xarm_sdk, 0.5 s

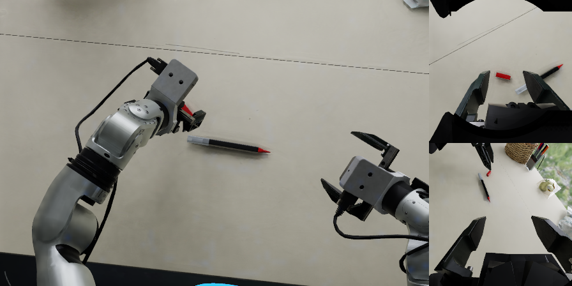R 336 -151 117, 57 64 -52, 82 -39 42, 82. L 416 105 53, 55 -35 -75, -50 -86 3, 60. Camera 69 6 939, 31 5 -95, 15 -99 0
right.set_servo_cartesian([336.1, -150.6, 116.7, 140.8, -48.1, 96.0])
right.set_gripper_position(850)
left.set_servo_cartesian([416.1, 105.4, 52.7, 177.4, -40.9, -28.4])
left.set_gripper_position(624)

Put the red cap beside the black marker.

left.set_servo_cartesian([420.7, 107.4, 48.2, 179.3, -38.9, -28.6])
left.set_gripper_position(625)
